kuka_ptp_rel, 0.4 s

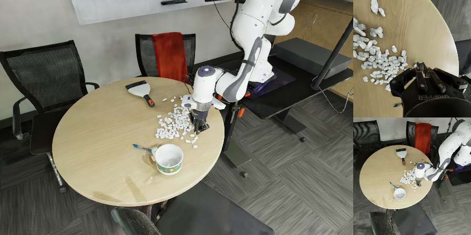R joints 34 41 -15 -112 19 152 1, 585 197 40, 3 0 -100, -7 100 0, 12. Camera 1023 710 776, -38 -61 -69, -86 52 1

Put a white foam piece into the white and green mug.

PTP_REL {A1 -1.37, A2 0.79, A3 0.41, A4 9.33, A5 -2.36, A6 -4.12, A7 -1.89}
GRIP(0.0)
